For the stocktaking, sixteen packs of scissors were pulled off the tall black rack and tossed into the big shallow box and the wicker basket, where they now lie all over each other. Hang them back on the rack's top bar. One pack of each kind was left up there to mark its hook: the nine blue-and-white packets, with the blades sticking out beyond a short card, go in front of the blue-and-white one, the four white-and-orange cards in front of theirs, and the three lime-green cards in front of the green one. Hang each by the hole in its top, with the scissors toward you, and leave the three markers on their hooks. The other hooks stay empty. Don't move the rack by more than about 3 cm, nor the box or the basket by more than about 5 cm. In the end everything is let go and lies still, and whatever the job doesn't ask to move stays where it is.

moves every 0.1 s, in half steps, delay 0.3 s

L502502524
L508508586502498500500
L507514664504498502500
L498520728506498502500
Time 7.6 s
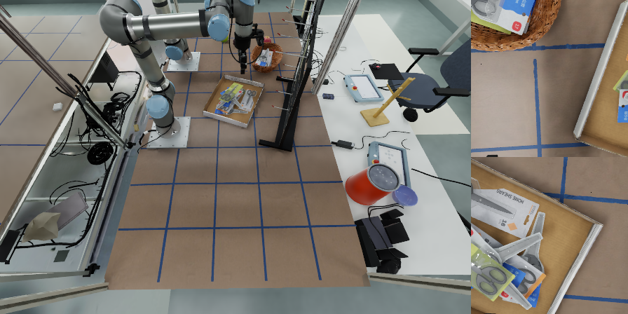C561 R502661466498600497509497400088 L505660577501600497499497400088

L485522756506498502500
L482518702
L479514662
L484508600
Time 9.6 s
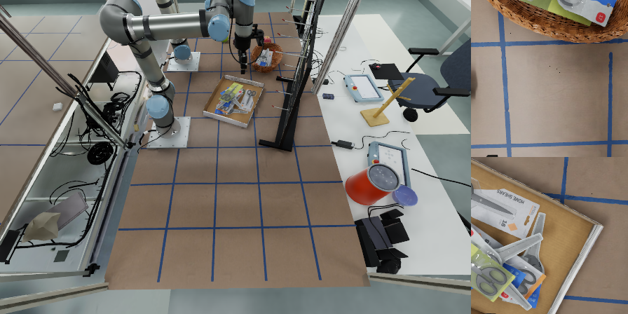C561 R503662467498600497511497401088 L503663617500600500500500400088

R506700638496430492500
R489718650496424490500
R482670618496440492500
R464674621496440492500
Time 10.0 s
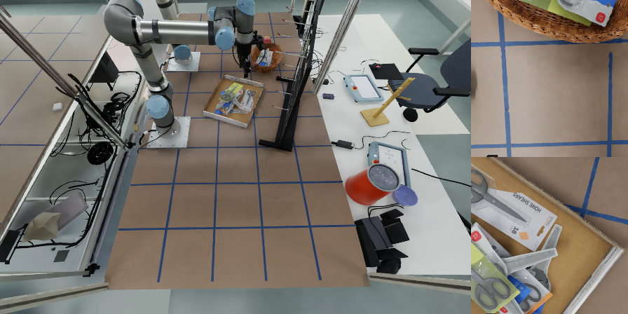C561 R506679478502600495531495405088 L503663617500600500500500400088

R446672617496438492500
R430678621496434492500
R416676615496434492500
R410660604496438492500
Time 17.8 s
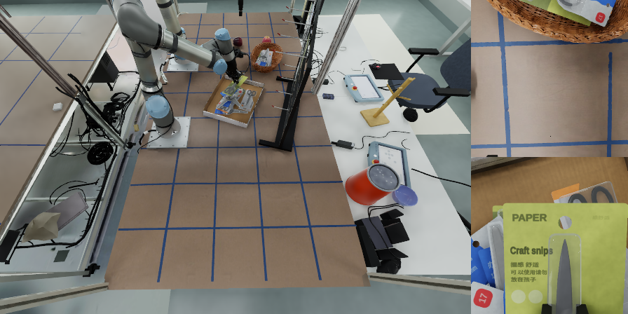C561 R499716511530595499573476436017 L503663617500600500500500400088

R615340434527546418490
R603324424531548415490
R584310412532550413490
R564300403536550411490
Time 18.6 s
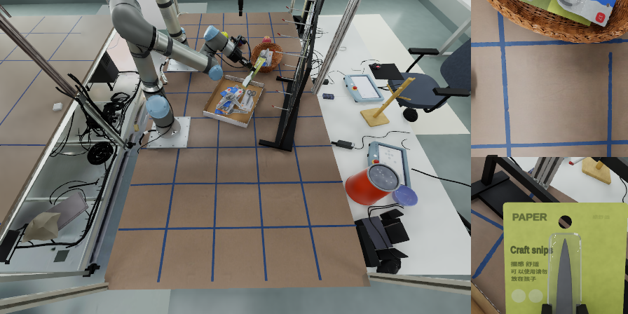C561 R525679496582557494521461410017 L503663617500600500500500400088

R464332389541538425490
R454352395539534431490
R448372405535530439490
R449394417531524447490
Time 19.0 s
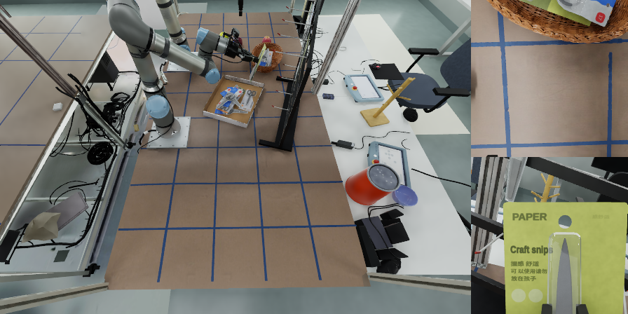C561 R525656483595527485492475404017 L503663617500600500500500400088

R453418433525520458490
R463442451517514470490
R475464468512508482490
R486480480506504490490
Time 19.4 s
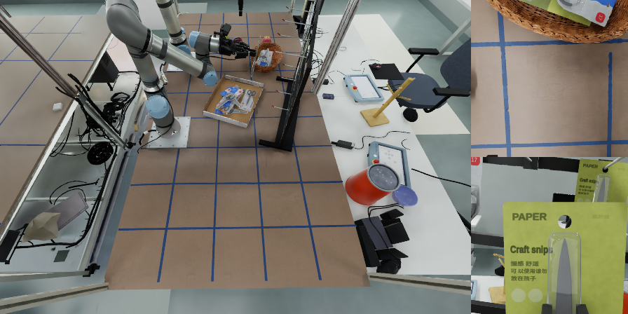C561 R519640472597506476476493403017 L503663617500600500500500400088

R492490490504502496490
R496496494
hold
hold
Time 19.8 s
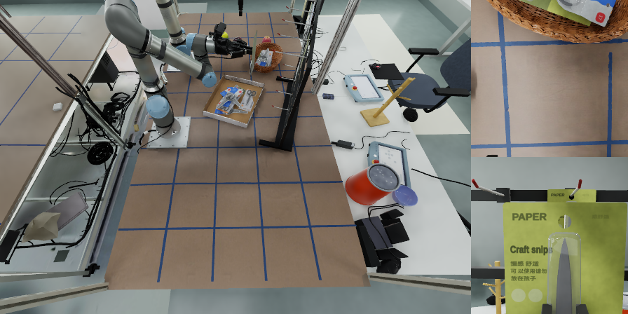C561 R516636469596499472472500404017 L503663617500600500500500400088

hold
hold
hold
hold
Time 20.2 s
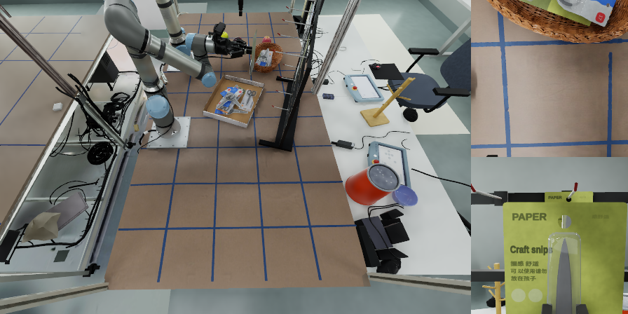C561 R516636468596500472472500404017 L503663617500600500500500400088

R528490492
R583464467498494498490
R635438436498490498490
R645432425498490498490
R615446436500492500490
R575462455
R542480473
R522490488
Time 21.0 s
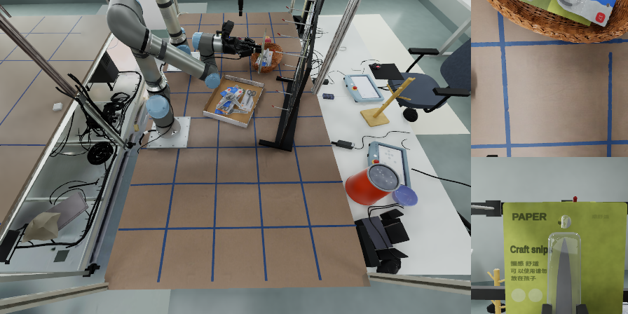C561 R531629461597499475475500403017 L503663617500600500500500400088

R510494496
R506496500
hold
hold
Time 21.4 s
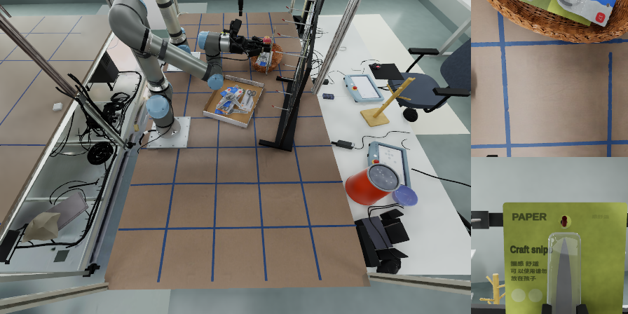C561 R535627458597499476476500403017 L503663617500600500500500400088

hold
hold
hold
hold
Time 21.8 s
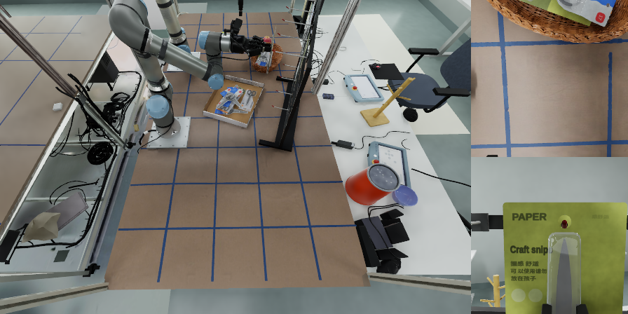C561 R536627458597499477477500403017 L503663617500600500500500400088

R506502498
R514504494
R520504492
R524502492
R526504492
R524506492
R524508492
R524510492
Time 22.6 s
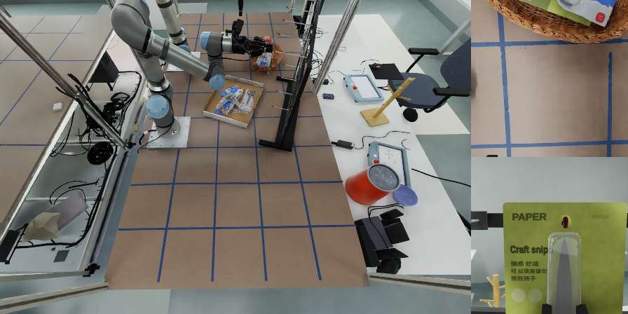C561 R538627457597499476476500403017 L503663617500600500500500400088

R524508492
R524504492
R528502490500502500490
R530500489500504500490
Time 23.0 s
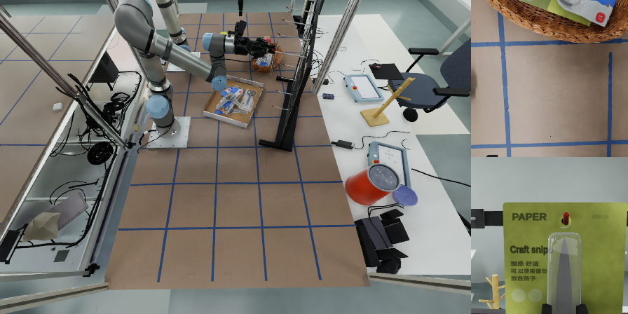C561 R541628457597499476476500403017 L503663617500600500500500400088

R532500489
R532502487500506500490
R530502489500506500490
R528502490500506500490
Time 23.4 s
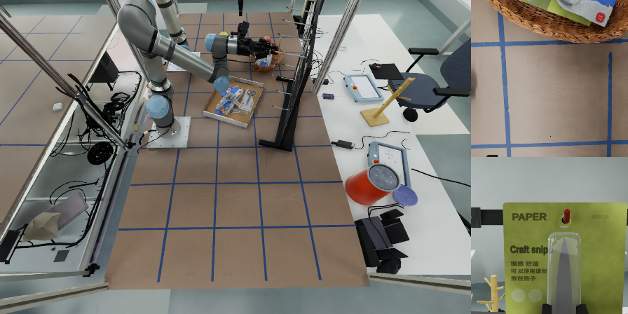C561 R544629456597499476476500403017 L503663617500600500500500400088

R522502492
R520500494
R518500494
R518500494
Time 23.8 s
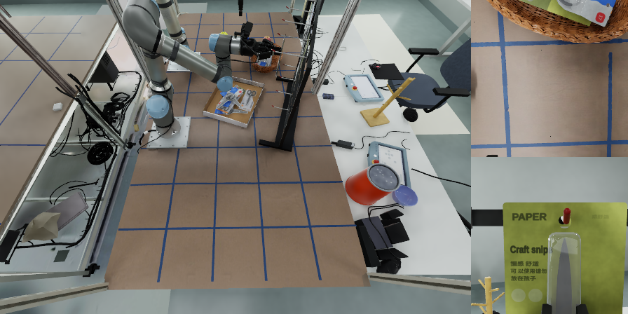C561 R548629454596499473473500404017 L503663617500600500500500400088

R516500494
R516500494
R514500494
R514500494
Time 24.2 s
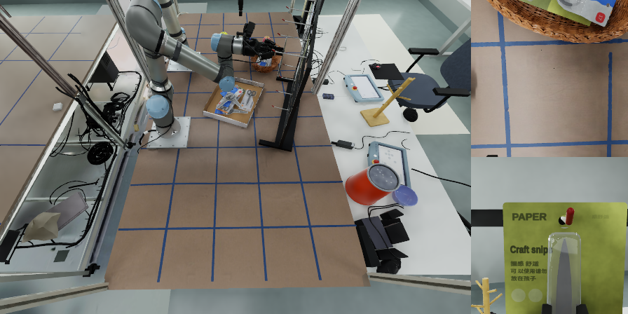C561 R550629454596499473473500404017 L503663617500600500500500400088

R512500494500502500490
R512502496
R510502496
R510502496
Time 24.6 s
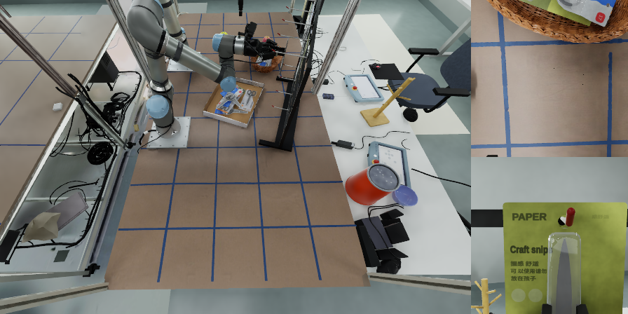C561 R551629453596499473473500404017 L503663617500600500500500400088

R508500496
R508500496
R508500496
R510500496
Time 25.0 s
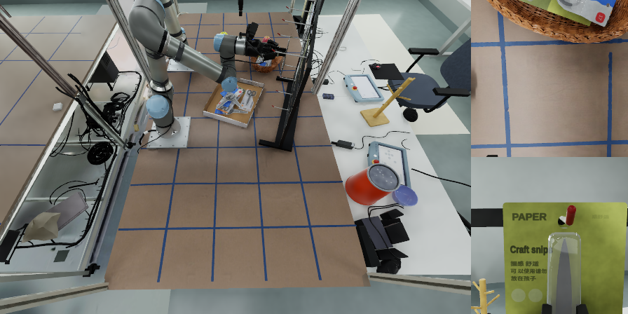C561 R553629453596499472472500404017 L503663617500600500500500400088

R510500496
R510500496
R510500496
R508500496
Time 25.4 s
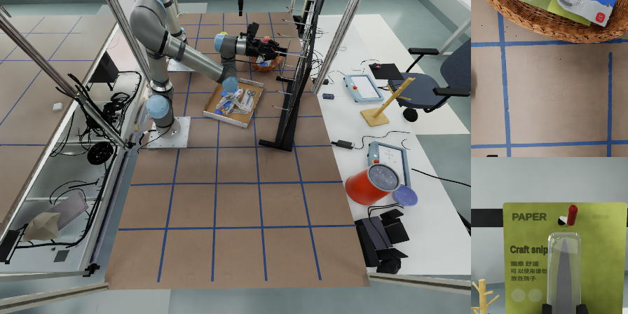C561 R554629453596499472472500404017 L503663617500600500500500400088

R506500498
hold
hold
hold
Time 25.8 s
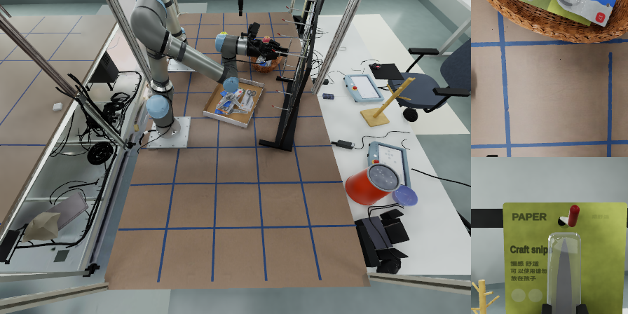C561 R554629452596499472472500404017 L503663617500600500500500400088

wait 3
R498500500500500500514
R498502500500500500514
R496502500500500500514
R494502500500500500514
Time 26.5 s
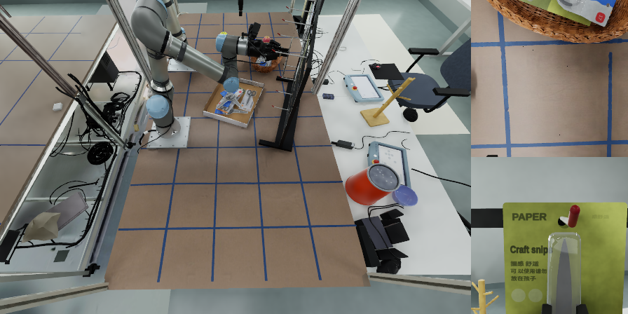C561 R555629452596499472472500404017 L503663617500600500500500400088

R494502500500500500513
R496500500
hold
hold
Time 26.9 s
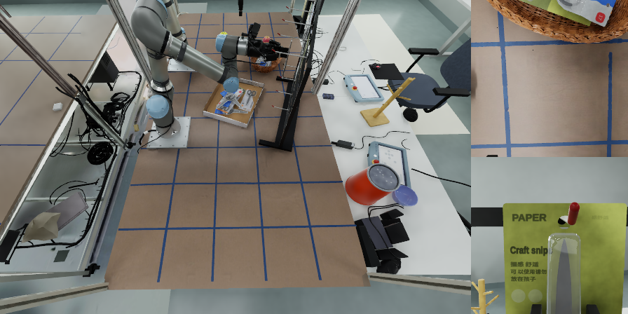C561 R555630452596499472472500404031 L503663617500600500500500400088

hold
R468498511
R414498528
R387500534
R399500530
R428502521
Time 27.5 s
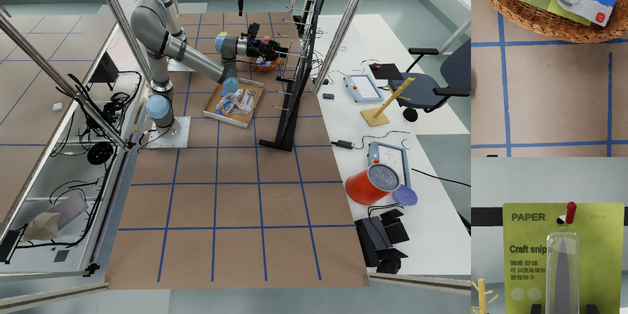C561 R552629453596499472472500404031 L503663617500600500500500400088

R458502513
R480502506
R490502504
R496500502
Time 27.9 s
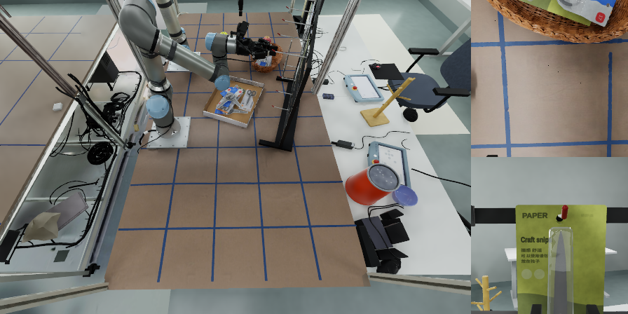C561 R541629456596499472472500404031 L503663617500600500500500400088

hold
hold
hold
hold
